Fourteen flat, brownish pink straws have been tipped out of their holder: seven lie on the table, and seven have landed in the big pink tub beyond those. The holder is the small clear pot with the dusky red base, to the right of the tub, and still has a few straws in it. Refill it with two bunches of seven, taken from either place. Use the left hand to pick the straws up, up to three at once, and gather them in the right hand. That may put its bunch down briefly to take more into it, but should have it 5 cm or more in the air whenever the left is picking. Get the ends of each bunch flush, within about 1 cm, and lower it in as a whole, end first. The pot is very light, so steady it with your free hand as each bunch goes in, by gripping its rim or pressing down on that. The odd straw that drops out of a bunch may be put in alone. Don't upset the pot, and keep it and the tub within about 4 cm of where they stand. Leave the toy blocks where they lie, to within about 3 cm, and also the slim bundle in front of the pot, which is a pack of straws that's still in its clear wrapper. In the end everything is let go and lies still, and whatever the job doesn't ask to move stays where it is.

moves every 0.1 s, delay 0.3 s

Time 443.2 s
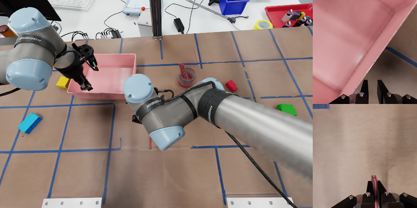C565 R485658298500600501600500503007 L419637334500600500552500415015

R589459559526478509493 L567500514507506482500
R596465563530475511493 L589500519510508476500
R600471566532473511493 L604500522511509472500
R603474567534471512493 L612500523512510470500
R604476567535471512493 L615500524512511469500
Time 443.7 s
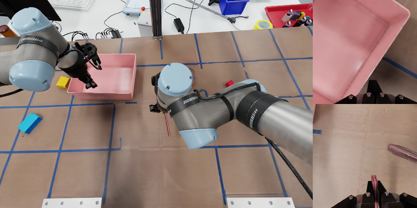C565 R507646314489597520597507522007 L430636336510599505549499413000

R600478564535472511493 L617499524512511468500
R596478561534473511493 L618499523512511468500
R579482550528478509493 L614503522512510470500
R563486539522482507493 L611507521511509472500
R542491525515488504493 L605513520509508476500
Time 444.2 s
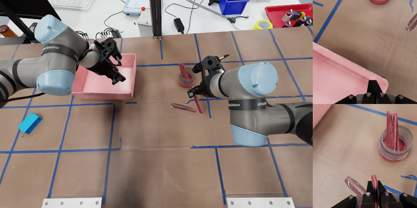C565 R537639334466583545585507552007 L464636344542590514539497408000

R525495515509493502493 L601518519508507479500
R514498508505497501493 L598521519507506481500
R507500504 L597524519507506482500
R503500502 L593524518507506483500
L590524517506505484500
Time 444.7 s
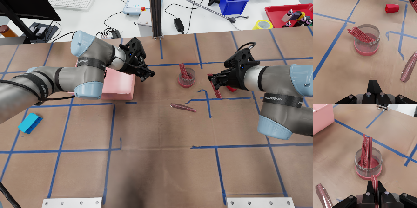C565 R551636343455572553577501564007 L493639351564575518530497405000

L574521513505505487500
L559517510504504489500
L539512506503502493500
L524508504501501495500
L513505502
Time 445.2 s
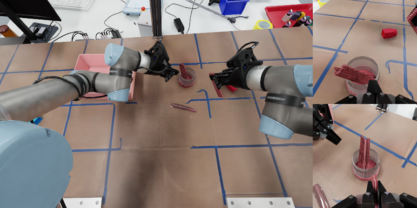C565 R553636344454570554576500565007 L522646357577561519524500403000

L506503501
L503502500
L501502500
hold
hold
